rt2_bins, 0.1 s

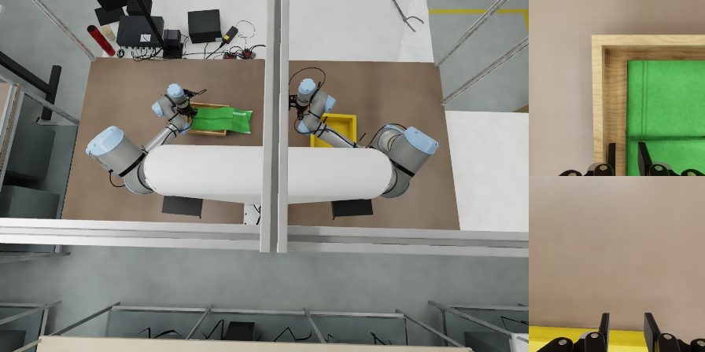R 500 -190 194, 0 0 -100, 100 -1 0, 33. L 551 501 50, 0 0 -100, -8 -100 0, 23. Camera -196 13 1655, 21 0 -98, 1 -100 0

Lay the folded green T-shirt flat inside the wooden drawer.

0 128 128 128 128 128 128 157 128 128 128 128 128 128 188
